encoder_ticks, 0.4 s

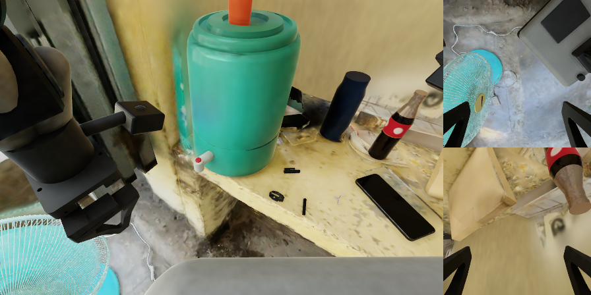R joints -58 98 -39 -122 -22 -3 -85, 446 -435 289, 18 -47 -87, 94 34 0, 89. L joints -134 88 -104 -139 82 82 -23, 217 215 250, 8 -1 -100, -70 -72 -5, 89. Torso joints 320. Base. Camera 64 59 500, 71 0 -71, 0 -100 0
1385,3163,1604,659,1795,2013,1079,89,523,3045,865,466,2987,2976,1783,89,320,0,0,2048

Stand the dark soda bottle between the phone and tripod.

1385,3163,1604,659,1795,2013,1079,89,523,3045,865,466,2987,2976,1783,89,320,16,-11,2072
